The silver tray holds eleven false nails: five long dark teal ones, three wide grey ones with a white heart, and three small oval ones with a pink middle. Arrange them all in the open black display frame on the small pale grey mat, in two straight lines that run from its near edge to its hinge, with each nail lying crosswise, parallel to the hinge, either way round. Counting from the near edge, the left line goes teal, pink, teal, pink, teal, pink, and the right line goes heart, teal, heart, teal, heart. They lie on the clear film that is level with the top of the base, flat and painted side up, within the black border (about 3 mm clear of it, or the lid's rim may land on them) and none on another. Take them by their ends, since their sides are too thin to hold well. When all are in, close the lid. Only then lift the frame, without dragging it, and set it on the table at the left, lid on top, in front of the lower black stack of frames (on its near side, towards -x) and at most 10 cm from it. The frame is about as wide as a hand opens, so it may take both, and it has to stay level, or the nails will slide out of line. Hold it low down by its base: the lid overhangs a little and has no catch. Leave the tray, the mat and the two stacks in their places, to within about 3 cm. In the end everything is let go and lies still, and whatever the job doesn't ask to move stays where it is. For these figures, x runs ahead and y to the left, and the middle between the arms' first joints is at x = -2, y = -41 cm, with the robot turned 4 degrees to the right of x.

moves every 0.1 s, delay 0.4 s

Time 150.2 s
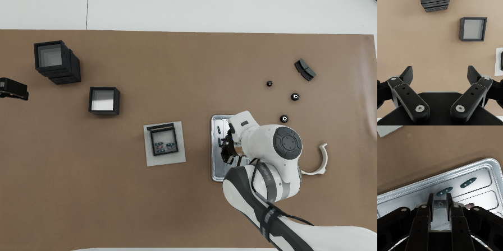C581 R532715270478597508538501592020e588587178 L395649293501600504600499499088e397586171

R460500510499525499490
R459501511499525500490
R458501510501525502490
R459499510502525502490
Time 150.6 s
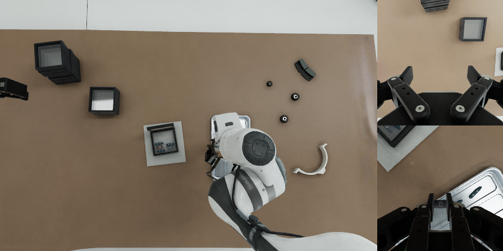C581 R521712270486598510560500580020e585588178 L395649293501600504600499499088e397586171

R459498509504525503490
R458497508505525504490
R458498508506525504490
R458499508506524505490
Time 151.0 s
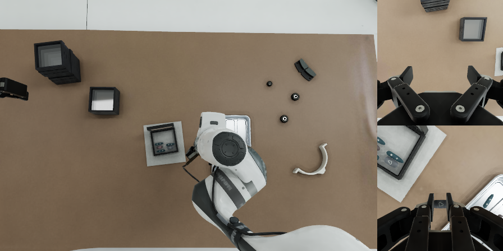C581 R510713272489599513578500562020e580591182 L395649293501600504600499499088e397586171

R468499508505518504490
R471501508505515504490
R474502508504514504490
R477502508504512503490
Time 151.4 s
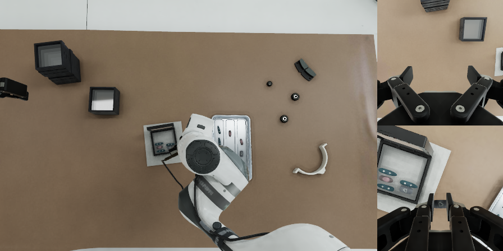C581 R500713273493598520591499541020e575594183 L395649293501600504600499499088e397586171

R478503506503510503490
R480504505503509503490
R482503505502508503490
R485502504502506502490
